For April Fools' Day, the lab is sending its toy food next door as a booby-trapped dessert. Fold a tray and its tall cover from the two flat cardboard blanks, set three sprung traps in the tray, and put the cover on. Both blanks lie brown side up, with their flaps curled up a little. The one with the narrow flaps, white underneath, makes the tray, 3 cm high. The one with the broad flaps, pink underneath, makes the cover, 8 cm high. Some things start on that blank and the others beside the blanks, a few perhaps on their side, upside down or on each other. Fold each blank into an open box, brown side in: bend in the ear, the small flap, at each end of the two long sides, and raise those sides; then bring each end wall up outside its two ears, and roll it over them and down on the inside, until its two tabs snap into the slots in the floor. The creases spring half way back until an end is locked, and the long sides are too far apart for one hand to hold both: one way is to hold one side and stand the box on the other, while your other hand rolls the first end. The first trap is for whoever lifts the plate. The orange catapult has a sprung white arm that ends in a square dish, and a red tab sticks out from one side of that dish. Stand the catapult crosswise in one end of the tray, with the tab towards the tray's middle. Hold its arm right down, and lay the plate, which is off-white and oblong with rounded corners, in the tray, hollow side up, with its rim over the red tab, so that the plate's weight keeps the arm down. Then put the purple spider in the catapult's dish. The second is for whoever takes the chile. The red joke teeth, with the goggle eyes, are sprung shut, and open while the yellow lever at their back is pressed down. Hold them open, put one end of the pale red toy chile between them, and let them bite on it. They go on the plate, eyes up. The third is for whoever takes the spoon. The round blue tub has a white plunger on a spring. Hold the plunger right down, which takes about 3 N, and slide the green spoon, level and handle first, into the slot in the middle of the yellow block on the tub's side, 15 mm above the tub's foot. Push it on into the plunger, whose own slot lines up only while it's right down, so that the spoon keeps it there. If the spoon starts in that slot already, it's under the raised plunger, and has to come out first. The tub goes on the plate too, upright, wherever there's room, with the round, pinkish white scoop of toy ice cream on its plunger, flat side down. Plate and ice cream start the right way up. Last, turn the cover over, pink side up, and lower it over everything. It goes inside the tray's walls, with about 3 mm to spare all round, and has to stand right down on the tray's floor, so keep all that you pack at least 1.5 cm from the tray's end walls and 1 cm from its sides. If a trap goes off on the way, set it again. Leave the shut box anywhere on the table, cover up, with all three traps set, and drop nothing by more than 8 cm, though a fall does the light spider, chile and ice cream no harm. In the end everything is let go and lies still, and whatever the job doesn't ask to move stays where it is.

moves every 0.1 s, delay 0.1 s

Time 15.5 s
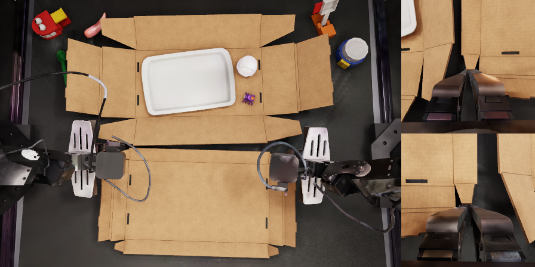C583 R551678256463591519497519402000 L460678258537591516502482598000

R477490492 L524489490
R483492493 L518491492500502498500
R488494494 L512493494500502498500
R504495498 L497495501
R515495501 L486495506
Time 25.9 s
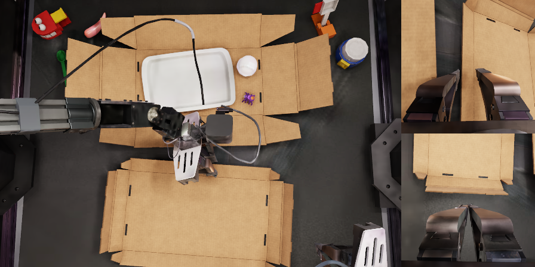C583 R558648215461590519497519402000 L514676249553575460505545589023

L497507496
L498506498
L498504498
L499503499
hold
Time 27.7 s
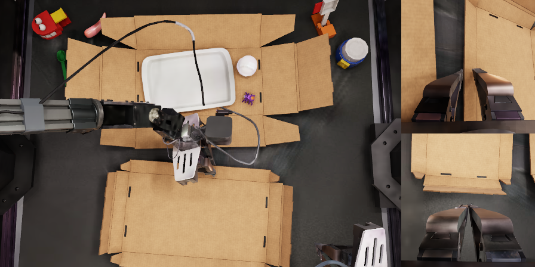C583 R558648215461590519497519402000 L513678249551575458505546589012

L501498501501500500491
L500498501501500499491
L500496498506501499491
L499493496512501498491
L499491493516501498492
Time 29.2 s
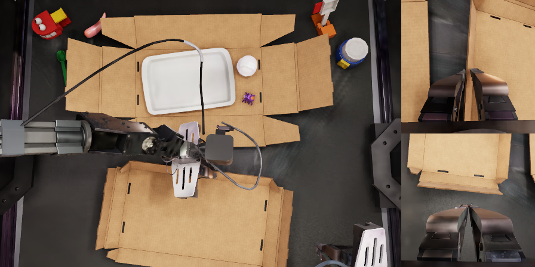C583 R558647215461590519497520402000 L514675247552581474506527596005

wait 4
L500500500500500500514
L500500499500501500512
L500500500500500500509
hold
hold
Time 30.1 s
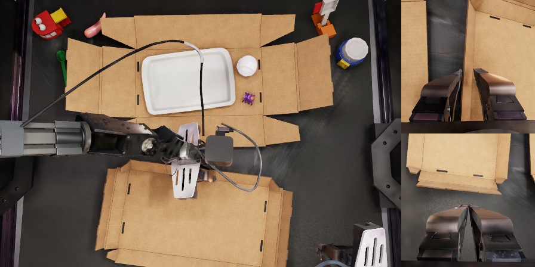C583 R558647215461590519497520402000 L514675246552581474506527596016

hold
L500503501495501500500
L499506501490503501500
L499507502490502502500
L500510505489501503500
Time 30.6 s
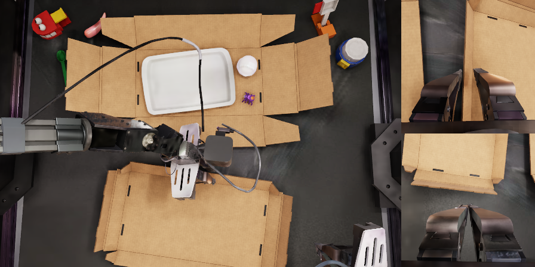C583 R558647215461590519497519402000 L513675245551579467510532594016

L502509503488502502500
L503508502489502502500
L504506504494501501500
L504503504
L503502503
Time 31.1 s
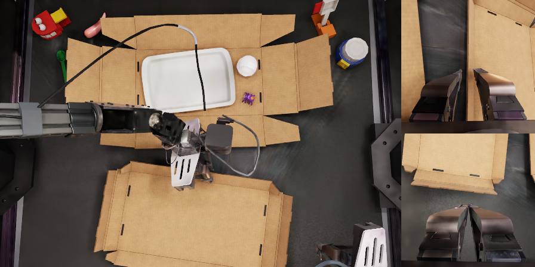C583 R558647215461590519497519402000 L512678245548576456511544589016

L504502503
L504502503
L502502503
L502501502
L500502501
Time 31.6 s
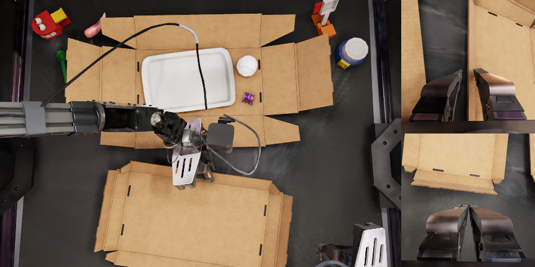C583 R558647215461590519497519402000 L513678245548575456511545589016

L500500501
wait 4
L500500498
L500498495
L499499495
L499499496
L499498496500500500484
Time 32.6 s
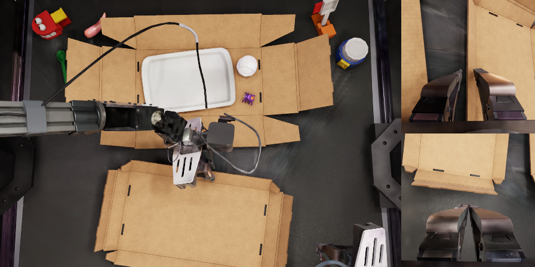C583 R558647215461590519497519402000 L513678246549575456511545589016

L499497497500500500484
L498499497500500500491
L499499497500500500492
L498499497500501500492
L498500497
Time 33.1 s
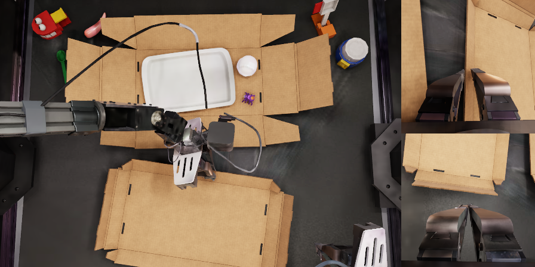C583 R558647215461590519497519402000 L513678246549575456510546588008

L497501497
L498500497
L498501497
L498500497
L498501498
L498501498
L498501498
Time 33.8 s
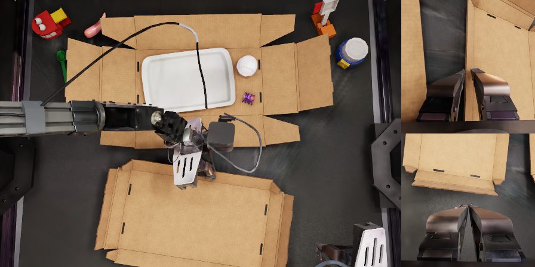C583 R558647215461590519497519402000 L513678246549575455510546588007

L498501498
hold
hold
hold
hold
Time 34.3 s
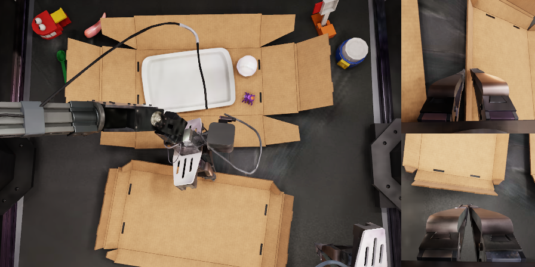C583 R558647215461590519497519402000 L513677245549575455511546588006

L499502499
R501499502500504505500 L498487500507499499495
R501498503500509510500 L498472500513498498495
R503499503501508510500 L499470501513498497500
R504498504502508511500 L500465502514498496500
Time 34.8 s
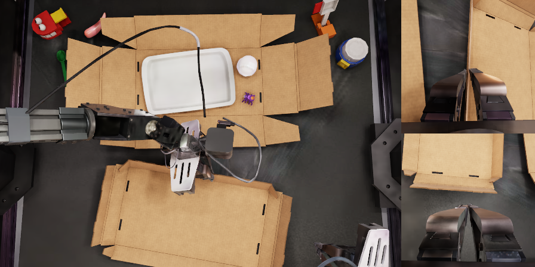C583 R558647215457587521488518402000 L512673245549579463511537592003

R504498505502510512500 L499461503515497497500
R504498505502508510500 L501464503514497496500
R503497505503509511500 L501462501515498496499
R504498507503511513500 L502459501517497495499
R504500506503508510500 L503464500514498495499
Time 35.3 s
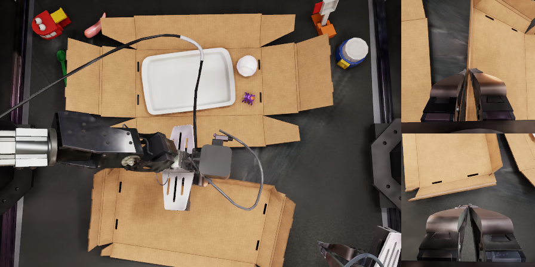C583 R558646216446579529469514406000 L510660244551584482508517598003

R504501506504508510500 L505461494515499495499
R503501507504511512500 L504459491516497496499
R503501506504509510500 L505464491513498496499
R503501506504509511500 L506461489514498495499
R504501508504511512500 L505459490516496495499
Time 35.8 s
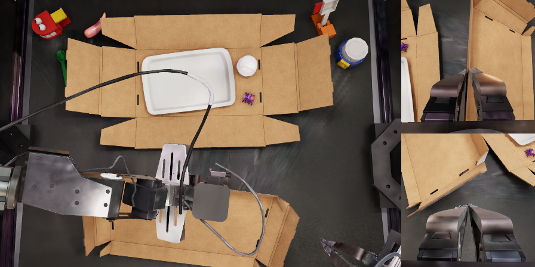C583 R560645218439569539453508412000 L509648240552585502506494600003

R503501507504509510500 L505463491513497495499
R503503507505510511500 L505467483515498495499
R503504507505512513500 L504468480517497495499
R503506507505514516500 L505470473520497496499
R503508506504515516500 L505476467521498497499
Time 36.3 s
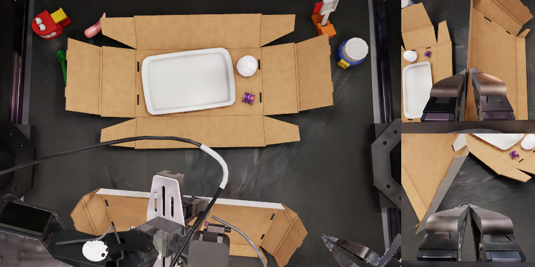C583 R560647220436556552436499423000 L509635233555580525503469595003

R502505504504509510500 L505485479513497497499
R500507502503508509500 L505487482512497497499
R499510501502509510500 L506488484512497497499
R500512502503509511500 L505486482512497497499
R500507502503506507500 L505489486507497497499
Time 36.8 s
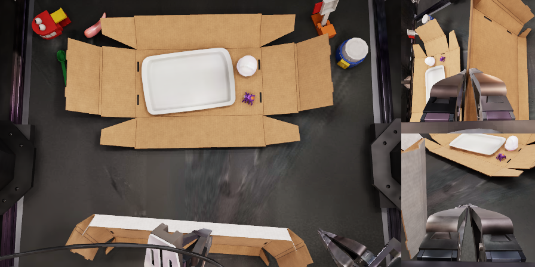C583 R561651221437544564425488435000 L510629223555571543503447585003

R500505501503505505500 L505491490505497497499
R500505502502505505500 L505492492505497497499
R500506502502505505500 L505492492505497497499
R500505503502505505500 L505492491504497497499
R500504502502504505500 L504492492504497497499
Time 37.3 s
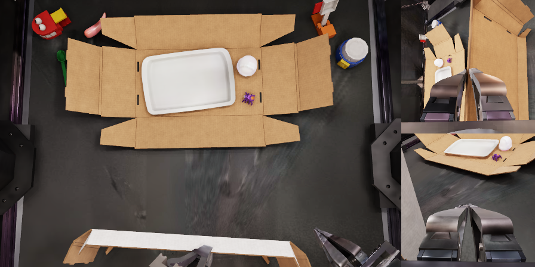C583 R560655221439537570422482441000 L510627218555566551502438578003

R500504503502504504500 L505491492504498497499
R500504503502504504500 L505492493503498497499
R500503503502504503500 L505491494502498497499
R501500504502503502500 L505494497501498497499
R501499504 L505495499500498497499
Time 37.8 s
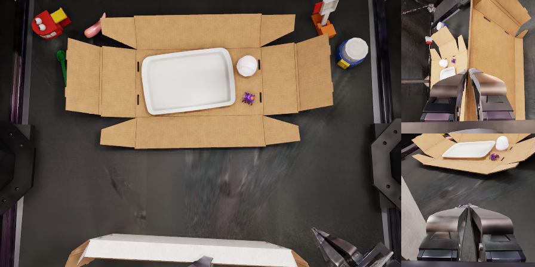C583 R560657220440533572420478444000 L510626215555562556502433574003

R501498504 L505495500499498497499
R501498504 L505496500499498498499
R501497504 L504495501499498498499
R501498503 L503496501499498498499
R500499503 L502497502
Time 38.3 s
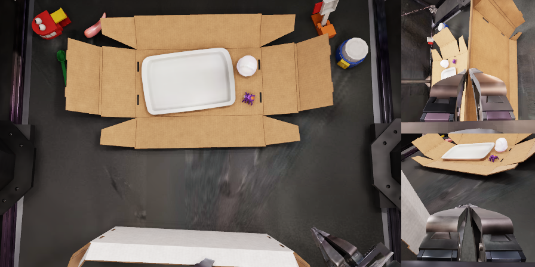C583 R560657221440532573420477444000 L510625214555561556501432574003

R500500502 L502499502
R500500502
R501500502
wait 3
L500507501
L500514501
L500520503502500500499
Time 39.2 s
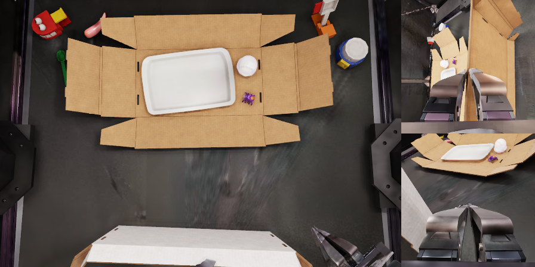C583 R560657221440532574420478445000 L511625214556561556498433574003

L499524505503500501499
L498526504506500502499
L497529503507500502499
L496531501511500503499
L495528500515500502499
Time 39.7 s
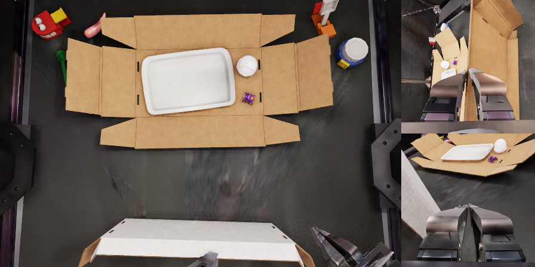C583 R560657221440532574420478445000 L512631216556556560496429570003

L494521497512501502499
L494518498514501502499
L494521498518500503499
L493522498522500503499
L493523498523500504499
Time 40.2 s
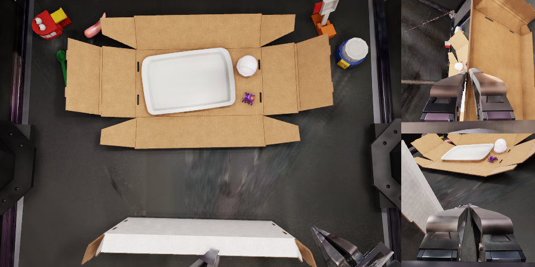C583 R560657221440532574420478445000 L513634216557539572495414551003

L493524498523499504499
L493525499522499504499
L493526500522499504499
L493527500521498504499
L493526500514498505499
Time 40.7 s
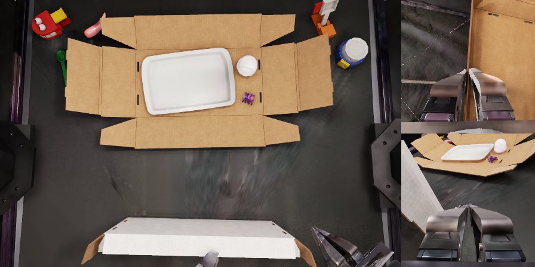C583 R560657221440532574420478445000 L513636215557511581494402517003

L493524501506498505498
L493523501501499506498
L493523501499499506498
L493522501499499506498
L493522502499499506498
L493522501499499506498
L493522501499499506498
L493523501499499506498
L493522501499499506498
L493522504499499506498
L493523508498499506498
L494522509498499506498
L494523512498499506498
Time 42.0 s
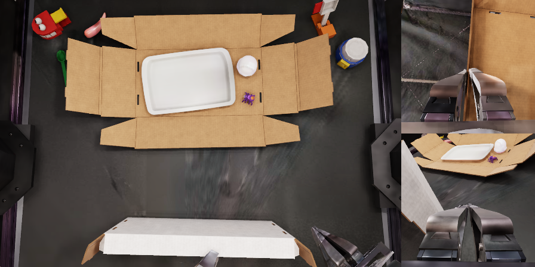C583 R560657221440532574420478445000 L513636215557503582493401508003

L494523510498499506498
L494523510498498506498
L494522508499498506498
L494523507499498506498
L493523507499498506498
L494523508499498506498
L494523507499498506498
L493523507499498506498
R491504500502501500500 L493523507499498506498
R483508499504502500500 L494523507499498506498
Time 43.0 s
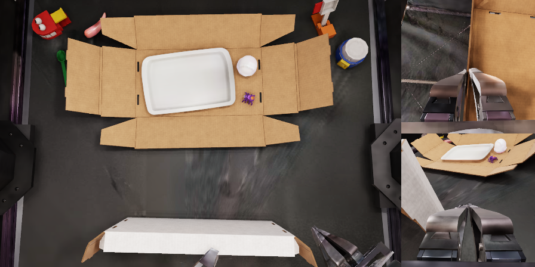C583 R560657221440532574420478445000 L513636216558503582493401509003

R481507493503502500500 L494523508499498506498
R485504486 L494523508499498506498
R489502481501498501500 L494523508499498506498
R491501479501497501500 L493523507499498506498
R490502480501493502500 L493524508499498506498
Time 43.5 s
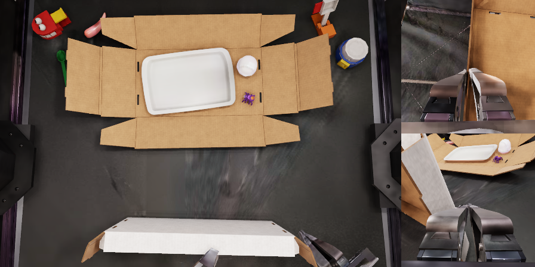C583 R554658218442529576419478446000 L513636216558503582493401509003

R488502480501491503500 L494523508499498506498
R485504485500489503514 L494523508499498506498
R482504490500489503509 L494522507499498506498
R481505493501489503525 L494523508499498506498
R479504493501490503518 L494522507499498506498
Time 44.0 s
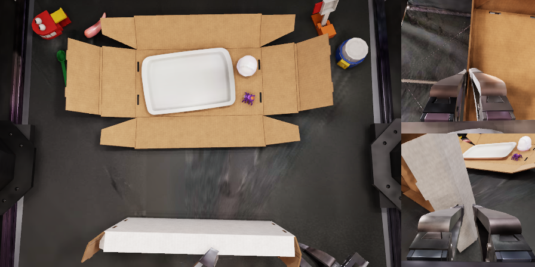C583 R549659213432527568427476437013 L513636216558503582493401509003

R480503495501495502519 L494522507499498506498
R481503498501501500509 L494523507499498506498
R487502501500510497500 L494523507499498506498
R492501503500517494500 L494523507499498506498
R495500504499521492500 L494523507499498506498
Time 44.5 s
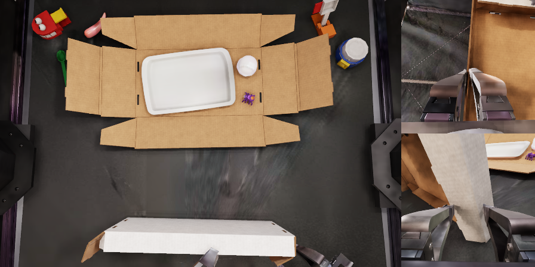C583 R543659212432527569426476436035 L513636216558503582493401509003

R497500505499523492500 L494522507499498506498
R498500505499523492495 L494522508499498506498
R499500505500523492495 L494523507499498506498
R500500506500523492493 L494523508499498506498
R500500506499524492500 L494522508499498506498
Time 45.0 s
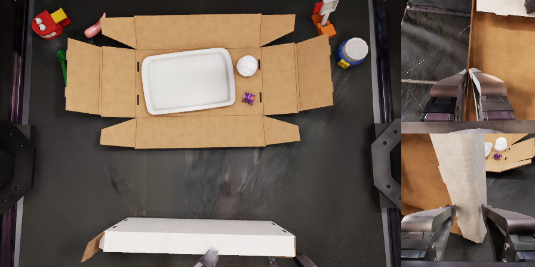C583 R542659213461533586408487464030 L513636216558503582493401509003

R500499507499524492494 L494523507499498506498
R501500508499523492500 L494523507499498506498
R502500509500517494493 L493523506499498506498
R502500509500512496495 L493523505499499506498
R502500510500509497500 L493522505499499506498
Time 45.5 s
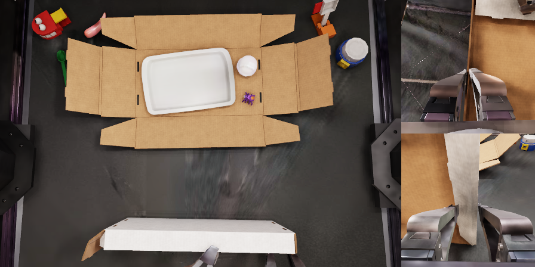C583 R543659216492536593400497492023 L513636217557503582493401508003

R501500510500508498500 L493522503499499506498
R501501509500507498500 L493523503498499506498
R500501507500505498500 L493522501499500506498
R500501504500503499500 L493522501498500506498
R499501503 L493522501499500506498
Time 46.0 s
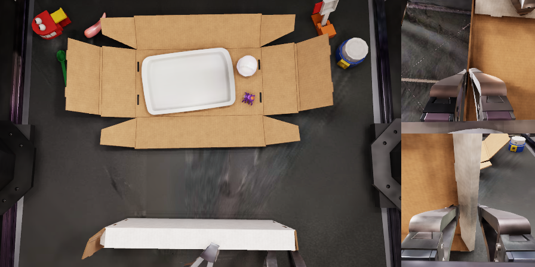C583 R544659219500536593400500500021 L513636218556503583493401508003

R499501502 L493522500499500506498
R499500502 L493523501499499506498
R499501502 L493523501499499506498
R499500502 L493522501499500506498
R499501501 L492522501498500506498
L493523501499499506498
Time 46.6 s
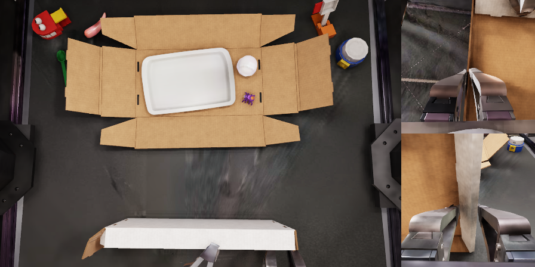C583 R544659219501536593400500501021 L513636218556503583493401508003

L493522501499500506498
L493522501499500506498
R500500499500499500480 L493523501499499506498
R500500499500499500480 L493523501499499506498
R498500499500499501489 L493522501498500506498
